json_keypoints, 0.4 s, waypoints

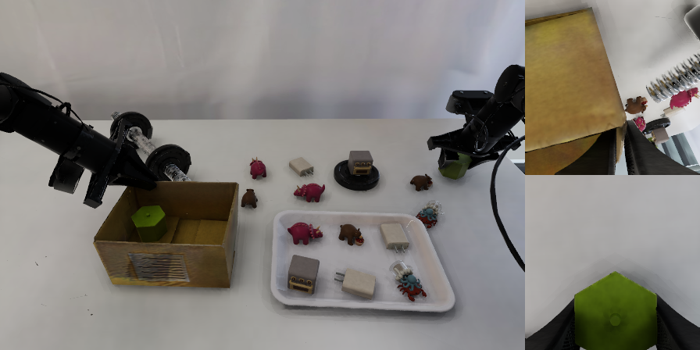R 592 -414 37, 41 -1 -91, -2 -100 0, 47. L 458 184 95, 17 -66 -73, 96 -5 27, 6. Camera -8 -16 457, 80 1 -60, 0 -100 -1
{"right": {"points": [542.4, -413.3, 146.5, 592.3, -380.8, 37.1, 590.8, -447.6, 37.0]}, "left": {"points": [438.0, 262.7, 182.7, 470.8, 182.8, 98.4, 446.0, 184.2, 91.4]}}

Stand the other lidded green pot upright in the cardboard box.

{"right": {"points": [509.0, -358.0, 240.2, 553.8, -321.6, 130.5, 560.6, -384.1, 130.5]}, "left": {"points": [438.1, 262.5, 182.7, 468.6, 182.8, 97.7, 448.3, 184.0, 91.9]}}
